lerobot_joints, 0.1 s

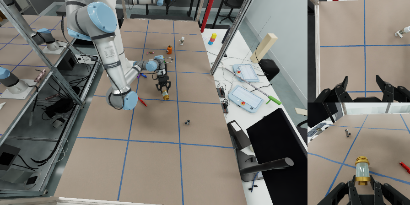R joints 32 -67 103 -109 86 138, 473 -358 65, 22 -50 -84, -96 -27 -9, 51. L joints -93 -89 -95 -85 -135 3, 478 843 246, 0 4 -100, -2 -100 -4, 87. Camera 402 -1118 1009, -2 56 -83, 100 6 1
{"right_j1.pos": 31.6, "right_j2.pos": -66.5, "right_j3.pos": 103.0, "right_j4.pos": -109.3, "right_j5.pos": 86.0, "right_j6.pos": 137.5, "right_grip.pos": 58, "left_j1.pos": -92.6, "left_j2.pos": -89.1, "left_j3.pos": -95.3, "left_j4.pos": -84.6, "left_j5.pos": -134.7, "left_j6.pos": 3.0, "left_grip.pos": 100}

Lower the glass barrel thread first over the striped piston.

{"right_j1.pos": 32.0, "right_j2.pos": -66.2, "right_j3.pos": 105.2, "right_j4.pos": -92.2, "right_j5.pos": 89.8, "right_j6.pos": 152.3, "right_grip.pos": 12, "left_j1.pos": -92.6, "left_j2.pos": -89.1, "left_j3.pos": -95.3, "left_j4.pos": -84.6, "left_j5.pos": -134.7, "left_j6.pos": 3.0, "left_grip.pos": 99}
